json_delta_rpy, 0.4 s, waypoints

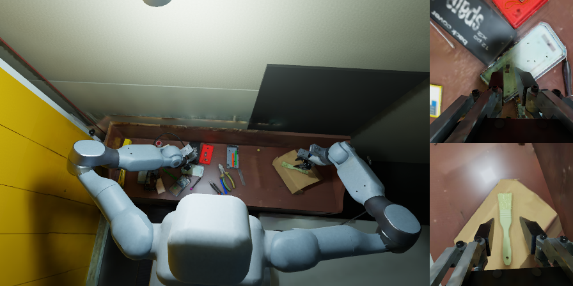R 407 -419 125, 10 33 -94, 96 -30 0, 38. L 383 159 35, 13 -15 -98, -75 -66 0, 16. Camera 35 -7 1331, 36 2 -93, 6 -100 0

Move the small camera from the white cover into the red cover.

{"right": {"rotation": {"roll": -0.1, "pitch": 0.0, "yaw": 0.0}, "grip": 0.38}, "left": {"position": {"x": 0.7, "y": 0.5, "z": -21.1}, "rotation": {"roll": 0.0, "pitch": 0.0, "yaw": 1.0}, "grip": 0.15}}
